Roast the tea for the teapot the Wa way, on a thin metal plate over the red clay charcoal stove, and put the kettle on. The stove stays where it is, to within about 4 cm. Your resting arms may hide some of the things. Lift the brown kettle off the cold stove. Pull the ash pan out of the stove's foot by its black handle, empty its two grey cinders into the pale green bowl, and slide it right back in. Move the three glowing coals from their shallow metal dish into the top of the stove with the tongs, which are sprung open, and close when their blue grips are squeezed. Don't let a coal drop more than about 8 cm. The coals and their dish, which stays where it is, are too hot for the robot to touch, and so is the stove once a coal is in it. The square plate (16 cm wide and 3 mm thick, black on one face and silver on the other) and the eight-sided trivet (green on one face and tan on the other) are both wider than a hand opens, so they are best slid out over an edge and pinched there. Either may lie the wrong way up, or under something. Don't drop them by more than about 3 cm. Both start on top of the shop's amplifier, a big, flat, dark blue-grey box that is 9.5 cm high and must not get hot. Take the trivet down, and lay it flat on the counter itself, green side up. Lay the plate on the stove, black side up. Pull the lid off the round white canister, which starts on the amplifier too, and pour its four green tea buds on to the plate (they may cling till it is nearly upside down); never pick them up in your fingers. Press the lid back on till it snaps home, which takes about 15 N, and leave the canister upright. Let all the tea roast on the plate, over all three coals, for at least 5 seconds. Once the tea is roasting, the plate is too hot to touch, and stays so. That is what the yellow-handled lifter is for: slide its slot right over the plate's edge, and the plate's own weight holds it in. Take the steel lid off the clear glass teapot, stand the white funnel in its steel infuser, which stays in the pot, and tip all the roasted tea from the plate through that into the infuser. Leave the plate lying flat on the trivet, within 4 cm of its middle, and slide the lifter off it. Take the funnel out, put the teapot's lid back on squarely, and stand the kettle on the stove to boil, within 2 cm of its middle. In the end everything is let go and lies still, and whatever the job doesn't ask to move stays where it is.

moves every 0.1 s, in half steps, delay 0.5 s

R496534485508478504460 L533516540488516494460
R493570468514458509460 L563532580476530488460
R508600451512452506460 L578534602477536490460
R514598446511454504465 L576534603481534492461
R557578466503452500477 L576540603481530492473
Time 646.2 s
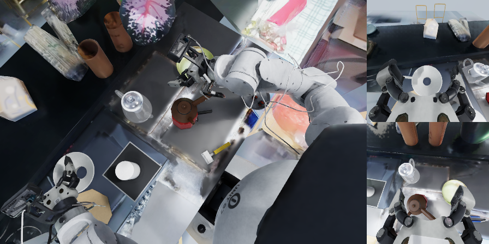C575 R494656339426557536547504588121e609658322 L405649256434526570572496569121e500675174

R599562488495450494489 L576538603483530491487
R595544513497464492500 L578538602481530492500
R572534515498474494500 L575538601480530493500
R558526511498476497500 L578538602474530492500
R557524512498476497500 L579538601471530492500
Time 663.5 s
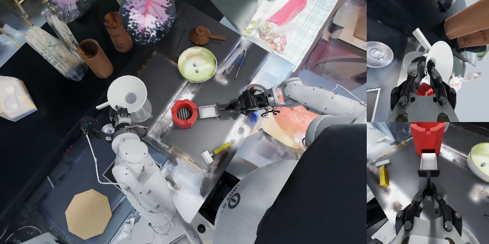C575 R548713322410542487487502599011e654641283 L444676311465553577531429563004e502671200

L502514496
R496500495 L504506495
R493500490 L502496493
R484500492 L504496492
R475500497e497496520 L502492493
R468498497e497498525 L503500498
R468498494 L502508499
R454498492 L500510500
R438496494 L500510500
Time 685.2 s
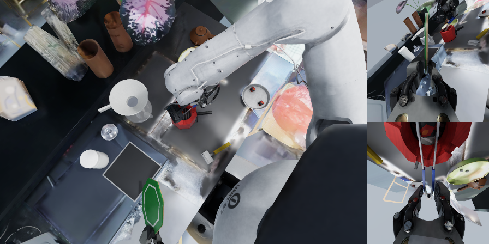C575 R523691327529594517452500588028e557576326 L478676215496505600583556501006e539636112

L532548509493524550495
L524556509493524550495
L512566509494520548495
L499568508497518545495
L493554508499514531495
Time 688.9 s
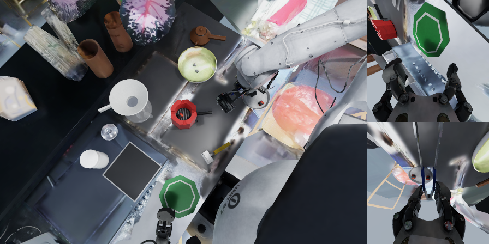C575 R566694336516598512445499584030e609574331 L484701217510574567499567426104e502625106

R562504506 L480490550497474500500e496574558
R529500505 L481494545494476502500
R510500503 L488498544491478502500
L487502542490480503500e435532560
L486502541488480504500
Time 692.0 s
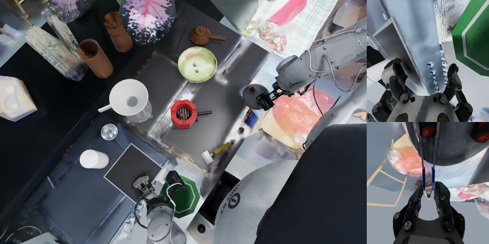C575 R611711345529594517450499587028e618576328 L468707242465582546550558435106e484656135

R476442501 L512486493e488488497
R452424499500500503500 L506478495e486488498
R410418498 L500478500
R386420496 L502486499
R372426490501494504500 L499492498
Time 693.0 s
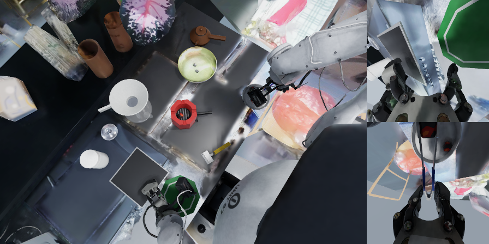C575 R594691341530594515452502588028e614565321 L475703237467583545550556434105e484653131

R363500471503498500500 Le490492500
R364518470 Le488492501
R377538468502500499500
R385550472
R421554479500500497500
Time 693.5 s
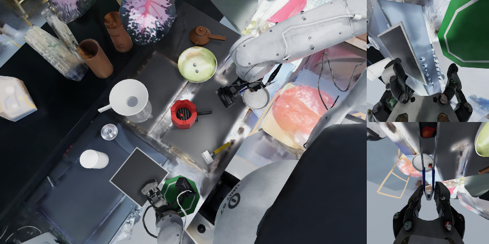C575 R562678336529595514451502587028e601566326 L475703237467583545550556434105e484653131

R452554486
R481540495
R493526498
R497510502
R498504501
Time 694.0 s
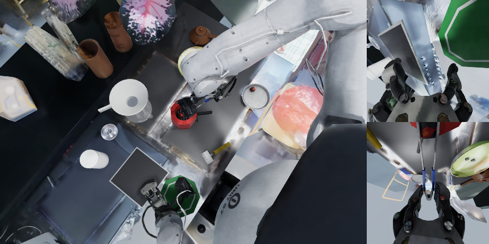C575 R532684329529594516452500587028e569569327 L475703237467583545550556434105e482652132

R497500502
hold
hold
hold
hold
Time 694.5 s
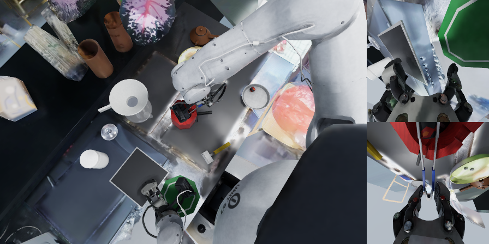C575 R528691327530594515452501588028e561574327 L475703237467583545550556434105e482652132

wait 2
R500500500503500500506
R500502500
R502502499500500500509
R502504499
R502504499500500500506
hold
R500504500500500500508
R500504500
R501488502500500500506
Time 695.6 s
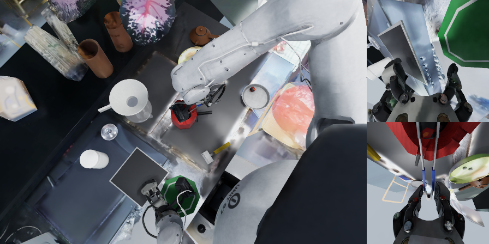C575 R527692328529594517452499588029e560574327 L475703237467583545550556434105e482652132

R502472503
R529456515496498508509
R557446525492496513500
R591466541492496516506
R610490549491494517500
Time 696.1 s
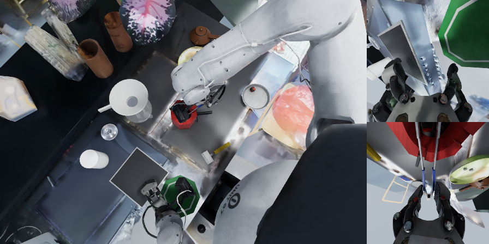C575 R527692327529594516451500587029e562574327 L475703237467583545550556434105e482652132

R622524548491498512509e672540525
R614544544494502509500e651558513
R612558538494502505506
R609562538
R609560540498504501508
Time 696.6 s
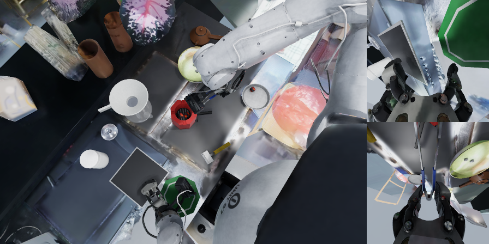C575 R541684334521597513447500585030e583570330 L475703237467583545550556434105e482652132

R613556542
R610542545500504500506
R606530543500502500500
R574516534501502502509
R551508524
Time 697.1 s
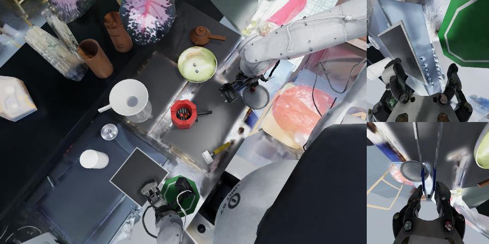C575 R569697346516598510445501583030e615579331 L475703237467583545550556434105e482652132

R521502511
R509498508
R498498504
R498498504
R498498504
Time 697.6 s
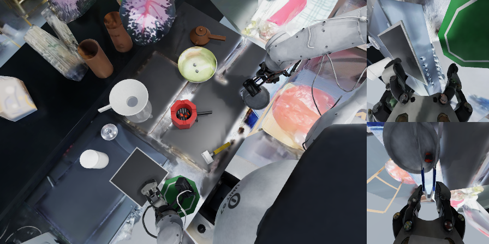C575 R592706355514599508445501584031e621577327 L475703237467583545550556434105e482652132

R498498504
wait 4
R511500504504502495500
R522500509506506491500
R542504513509512483500
R559506521515518476500
R540520510509512483500
R514534499502504493500
R502532496
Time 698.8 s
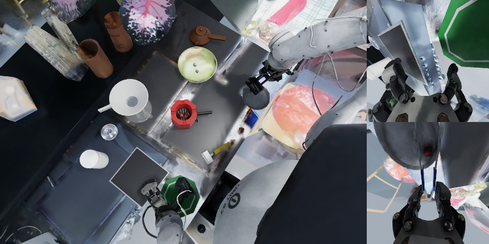C575 R595705357517598510447500585031e621577327 L475703237467583545550556434105e482652132

R502522496
R500510497497500500490
R500504497
R499502498500500500492
R499504496500500500494
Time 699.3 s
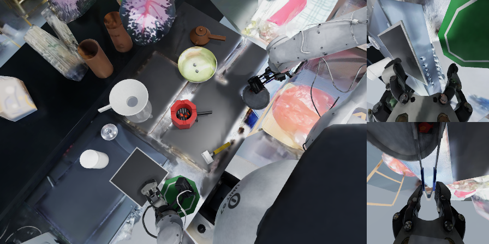C575 R604709360530594516455499589031e620581330 L475703237467583545550556434105e482652132

R499504496500500500494
R499502496497498500494
R499486496497498500504
R499472498
R479448496
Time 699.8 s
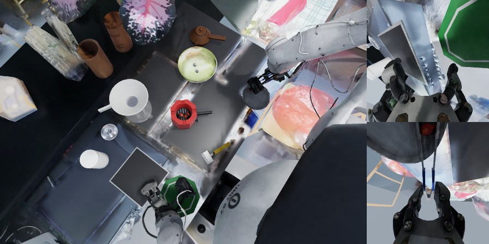C575 R604710361530594516455499589028e620582330 L475703237467583545550556434105e482652132

R459436489
R416436479
R389444469501496502500
R374448460500492503500e490526520
R377448458498494501500e477528525
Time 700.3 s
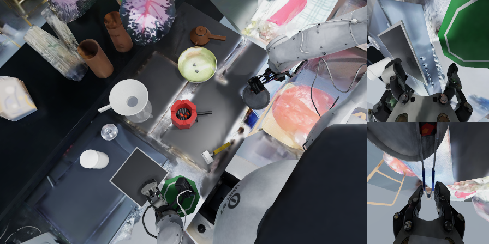C575 R604707359530594514455501589028e619580330 L475703237467583545550556434105e482652132

R376450456
R377450458
R380456458
R377462458e370448494
R376480456e355454482
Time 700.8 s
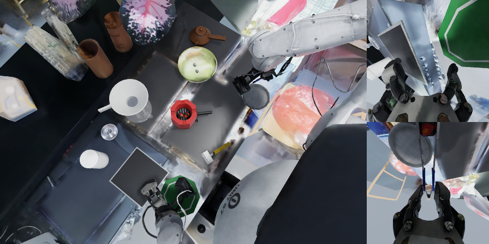C575 R581692352531594515454501589028e615577330 L475703237467583545550556434105e482652132

R374490457504496499500
R386518456
R396540459503496500500
R434550472
R459548483
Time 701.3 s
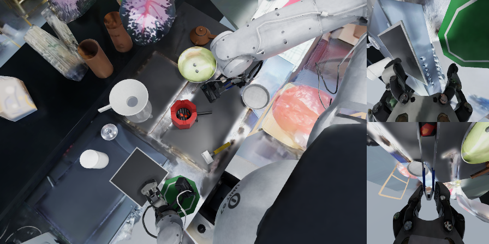C575 R551681340530594514454502589028e593574333 L475703237467583545550556434105e482652132

R484536495e462514493
R493524498e478506494
R500510503
R501504502
hold
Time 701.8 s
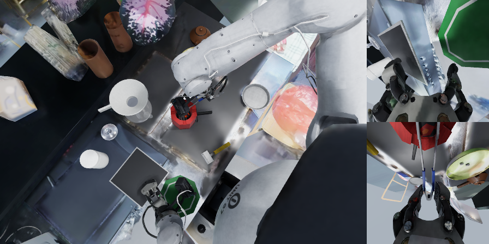C575 R527687331529594516452500588028e565575329 L475703237467583545550556434105e482652132

hold
hold
hold
R500500503500500500506 L501498502507502502500
L501496502513502508500
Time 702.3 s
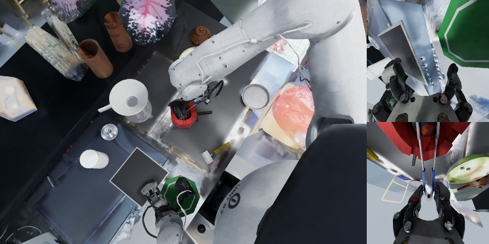C575 R526691330529594516452500588028e561577329 L475703237467583545550556434105e482651131

R500502503500500500509 L507498500526504518500
L511496502538506524500
R500504500500500500506 L518504497542510526460
L513504498545510529460
R500504500500500500508 L510506497545508529460
L506506501545508529461
R501488502 L504506505542508529473
R502474503 L501506504541506527487
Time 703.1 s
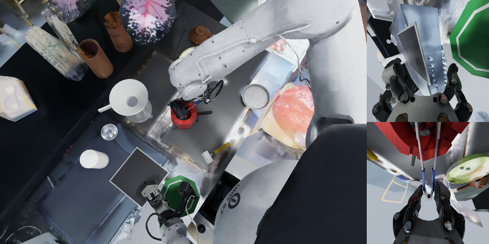C575 R526692331529594516452500588029e561577329 L474699240456562565537579451099e483646125

R521460527494494512500 L500506503529504518500
R539454551489488521500 L500510503516502511500
R565484576485486527500 L500504503506500505466
R579520583482482529500 L498504501501500502466
R589560573483486521500 L500500500501500502478
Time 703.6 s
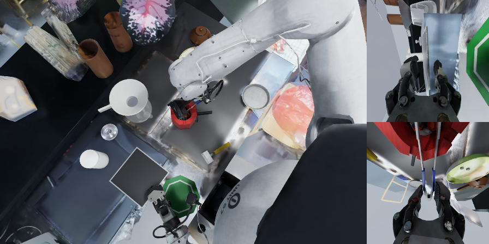C575 R526691331529594517452500588029e564577329 L475697241451514586509599489036e488647123

R580580562485490514500
R578594556486492508500
R576598557489494506500
R577594555492496503500 L504488495e485488497
R577586555494498505500 L509478488500502500498e483478491
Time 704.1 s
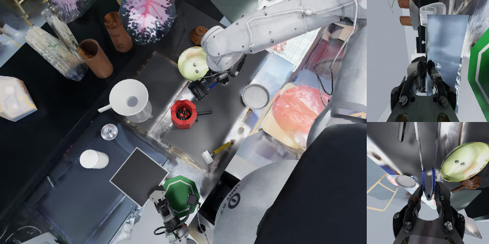C575 R538689347509599509439498579029e593578335 L475698242451501587502600500003e491652125

R557570539495500504500 L509458506500522500498
R538562524 L507446525500536500498
R514540509e476502508 L514452558501548502498
R508524504 L530468583501556502498
R503510500 L534482577500554503498
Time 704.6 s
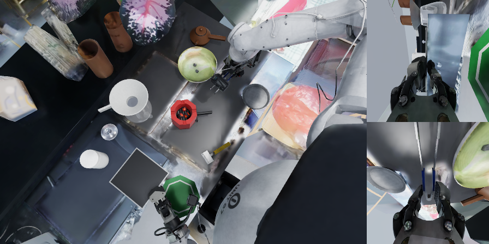C575 R556712363501600501431500573029e610595339 L475697241451501587502600500004e489651125

R502504499 L530492565501548504498
L520498543500532503498
R496500501e488490501 L509498528501518502498
R496500501e488490501 L505498514501510502498
L501498504
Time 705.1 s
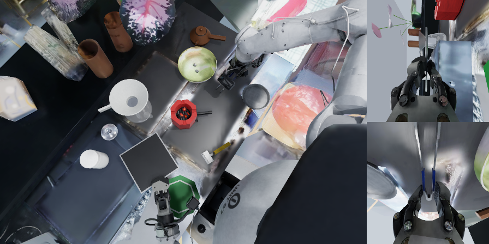C575 R563723367501600500432501573029e610600340 L481688253488502599503600498004e479643126

hold
hold
hold
R500500500498500501528 L547496532500496500498
R498500501498500501528 L594494561500492500498
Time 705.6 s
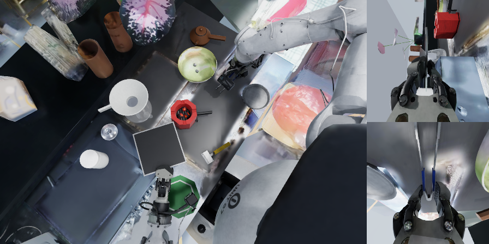C575 R563723367501600500432501573029e608600340 L485688261510502599501600498004e475646132

R500498503500500500518 L619480588
L604478600
R499488498 L564498614503504498498
R500478497 L533524623502508499498
R498450497e516466488 L506552594
R498426497e517448482 L502558562
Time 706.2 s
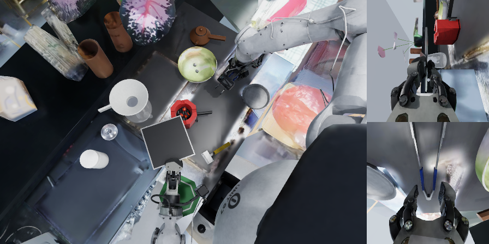C575 R563723367500600499432501573054e609599340 L496688269507503600500600497004e478652137

R494446505 L502550526
R494480505 L502528509
L501510502e492498509
Re493490500 Le492496506
Re493490500
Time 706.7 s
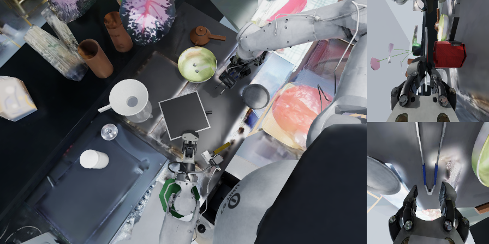C575 R564716366501600498432502573056e610596339 L508692294510502599501600498004e484667158

hold
hold
hold
L500502500500500500526
L500502500500500500526
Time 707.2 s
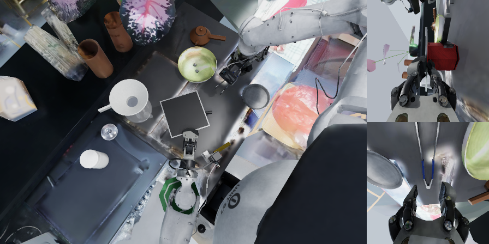C575 R563712367500600499432501573056e611592338 L508697297510502599501600498004e484668163

L500500500500500500519
hold
hold
hold
hold
L498500484
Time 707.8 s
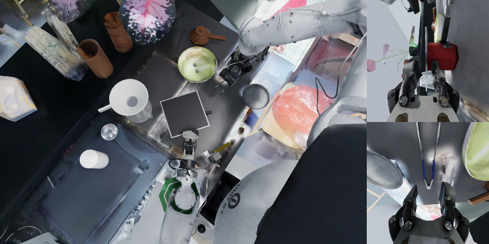C575 R563712367500600499432501573056e610591338 L508698297510502599501600498026e484668163

L496500468
L489496446498496494540
L486490432496494485540
L475474454493486468540
L463460481490478454540
L453448488492472450529
L444452482494470452515
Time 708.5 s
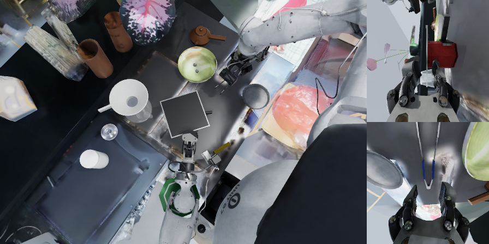C575 R563712367500600499432501573056e610591338 L507697292510502600502600498034e484667159

L433456475498470451500
L426458469502470453500
L413464461505468454500
L404468457508466454500
L392474451512466456500
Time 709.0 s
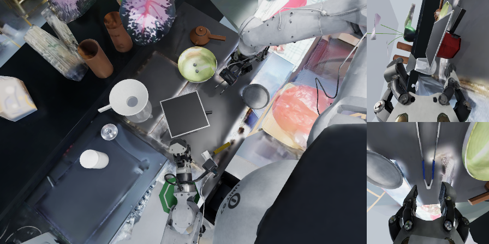C575 R563712367500600499432501573056e610591338 L499690284494509599537593494099e484664148

L387480448514468456500
L377490448517470457500
L373496449520470457500
L368510449520472457500
L368520452520474454500
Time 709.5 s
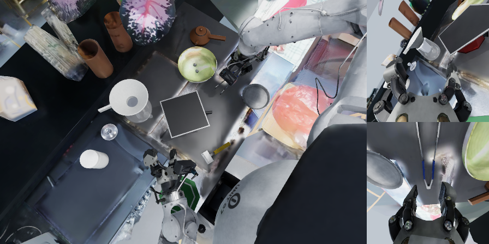C575 R563712367500600499432501573056e610591338 L478681275471513595573568513100e486660139

L378530465517480457500
L389534474515484461500
L422526487511488472500
L447514493505492484500
L477506500504498492500
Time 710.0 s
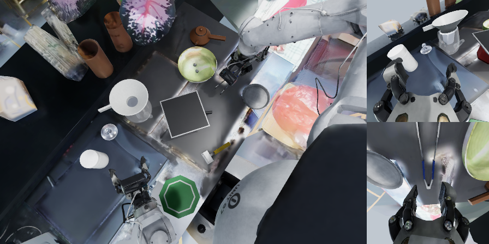C575 R563712367500600499432501573056e610591338 L448681263454514588587527541100e486655132

L490502497e508508504
hold
hold
hold
hold
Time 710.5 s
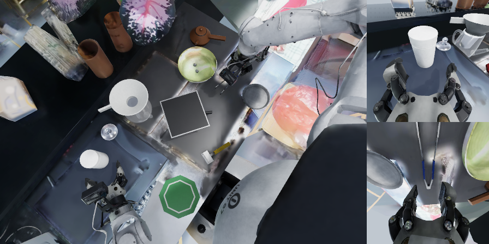C575 R563712367500600499432501573056e610591338 L429688259450519584586499551100e486657133

L488504517
L478508534
L473506543
Re484484499 L476508544
Re480480500 L477508540
R504498502 L481506535
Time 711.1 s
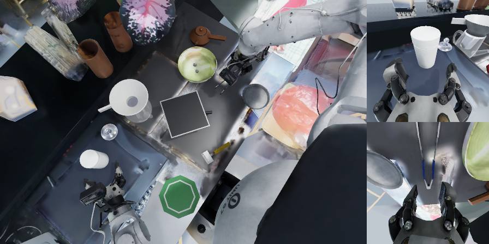C575 R563712367500600499432501573056e610591338 L428688259450519584586498552100e487658135

R464480462487486512539 L487504522
R426460426475474527539 L491502514
R402446414471470532527 L498502507498500501460
R401442417472472529509e478474497 L500502503498500501460
R403442418474474525500e457464500 L501502502500500500460
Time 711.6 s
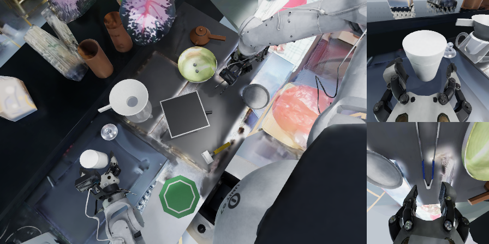C575 R563712367500600499432501573056e608589338 L422690268449519584585498552100e485662144

R411444419477474520500 L501500502500500500460
R412446414479476519500 L501500502500500500460
R411446412478478517500e434466500 L501500502500500500460
R410448408480480513500e418458495 L503488500500500500460
R412452414484482509500 L503476500
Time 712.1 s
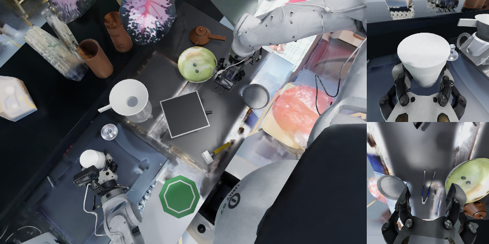C575 R543701348482595475418499557095e608588337 L421691271449519584585499552066e483663147

R411452409483486508500 L536472501500514500490
R410452405484488505500 L564476499500526500490
R409456406485490504500e404462473 L600488496500538500490
R410458405488490504500e401462465 L620494496501544502490
R411462407491492502500 L630500496500548500490e507480462
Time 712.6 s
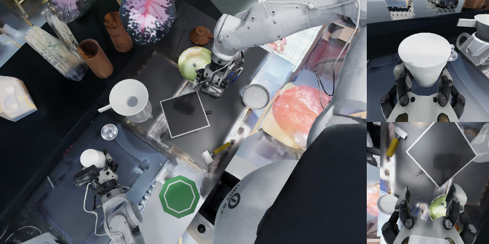C575 R521687326475585454409496541095e595581337 L421690271450520584586498552063e483662146

R409462403488494501500 L630500496500548500490e504482472
R410464402490494500500 L615496496502542499490
R412466401492496499500 L602498495500538500490
R417470405492496499500 L572498498500526500490
R423474413492498499500 L544496499500516500490
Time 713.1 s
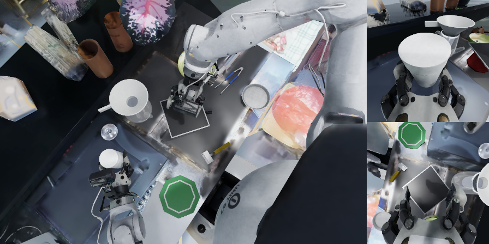C575 R498675303476577441406497534095e575574332 L443686271477519595597498524063e482657138

R446484438 L520496500501508502490
R466492458497498500500 L506496501
R483500481
R492502489
R495504494
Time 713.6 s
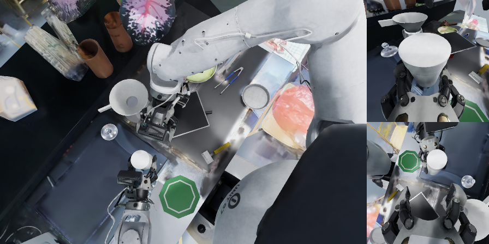C575 R477665280478572434405501532095e557571322 L468686270508520598600498493063e482654134

R495504494
R495504494
R495502494
R496502495
hold
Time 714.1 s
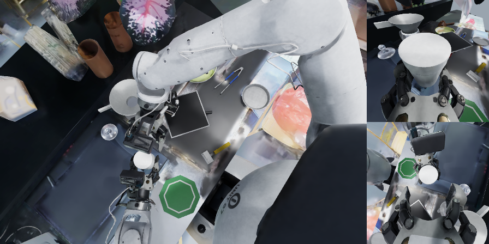C575 R472663273479571432405502532095e550571318 L469686270510519598600499490063e482654134

hold
hold
hold
R495516484
R491532469
R493542458
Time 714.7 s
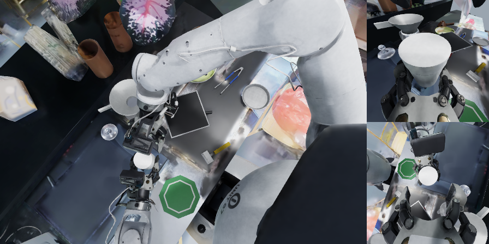C575 R471664273479570432405502531095e549572317 L469686271510519598600499490063e482654134

R493542455
R494538459
R495534464
R496522475
R497514482
R498506491500500500460
R499502496500500500460
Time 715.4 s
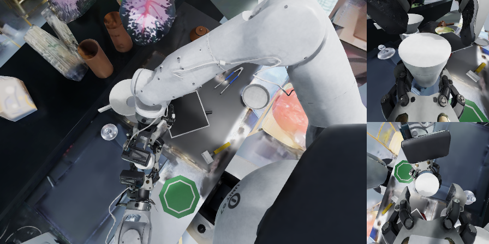C575 R468672265478570432405501532095e544575314 L469686270510519598600499490063e482654134

R500500497500500500460
R500498497500500500460
R500498497500500500460
R500498500500500500460
R502476499
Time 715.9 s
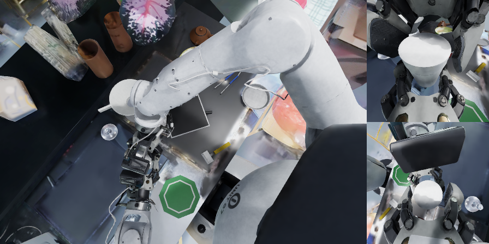C575 R468676261479570432405502532075e541577313 L469686270510519598600499490063e482654134

R502452499
R498438504
R495434506 L496514495
R492444506 L493526490492498499490
R493464508 L494520492
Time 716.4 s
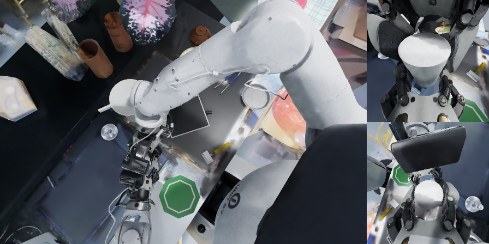C575 R468676261479571433405502532066e541577313 L469685271510519598600499490063e482654134

R500488507
R499494506
R500498503
hold
hold
